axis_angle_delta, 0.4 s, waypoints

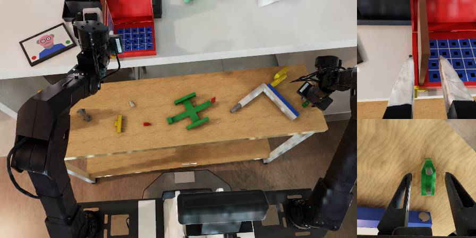R 406 -476 -162, 18 -19 -97, -74 -68 0, 41. L 534 240 115, 92 3 -40, 3 -100 0, 28. Camera 6 55 705, 38 -3 -93, -6 -100 0

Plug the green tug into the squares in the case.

right position: -0.1 -0.1 -0.7; rotation: 0.41 0.85 -0.34 0.5; gripper: 0.0
left position: 0.0 0.0 0.0; gripper: 2.8
